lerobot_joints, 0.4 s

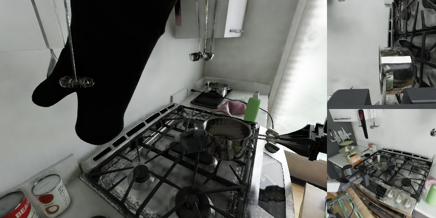R joints 4 74 31 38 12 91, 414 33 210, 98 -15 -10, -10 0 -99, 10. Camera 504 547 508, 51 -74 -43, -83 -56 -2
{"j1.pos": 3.6, "j2.pos": 74.3, "j3.pos": 30.6, "j4.pos": 37.7, "j5.pos": 12.3, "j6.pos": 90.5, "grip.pos": 14}

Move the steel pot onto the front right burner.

{"j1.pos": -9.2, "j2.pos": 71.6, "j3.pos": 28.3, "j4.pos": 40.1, "j5.pos": 1.6, "j6.pos": 89.0, "grip.pos": 0}
